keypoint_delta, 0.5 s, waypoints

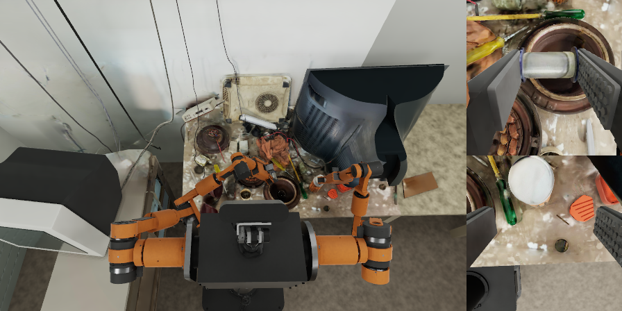R 447 1267 523, 0 97 26, 100 0 -2, 73. L 190 1271 558, 56 82 11, 20 0 -98, 40. Camera 1460, -1 88 47, 100 1 0

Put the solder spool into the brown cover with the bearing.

R500500500500500500500500500 L585589478500497495511497487
